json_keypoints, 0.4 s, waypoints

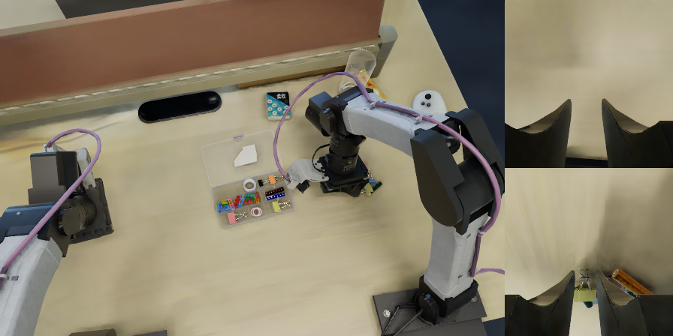R 263 -221 17, -36 1 -93, 93 12 -35, 21. L 240 303 109, 39 5 -92, 11 -99 0, 30. Camera 3 43 868, 38 -6 -92, -16 -99 0
{"right": {"points": [305.5, -222.7, 129.6, 243.6, -223.9, 24.7, 282.1, -219.1, 10.2]}, "left": {"points": [193.7, 298.0, 219.3, 243.2, 278.5, 108.9, 237.8, 328.4, 109.1]}}

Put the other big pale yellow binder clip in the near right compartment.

{"right": {"points": [304.7, -222.3, 126.1, 251.6, -222.5, 18.0, 270.6, -220.2, 10.6]}, "left": {"points": [193.8, 298.0, 219.3, 243.1, 278.5, 108.8, 237.8, 328.4, 109.0]}}
